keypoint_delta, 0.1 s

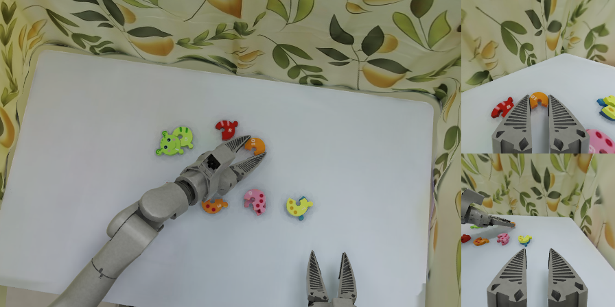R 212 1165 88, 5 49 87, 100 0 -6, 60. L 53 1220 356, 63 55 55, 66 0 -75, 48. Camera 1247, 0 96 27, 100 0 0

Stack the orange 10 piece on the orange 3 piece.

R500500500496500500505501500 L500469501487500516512500487
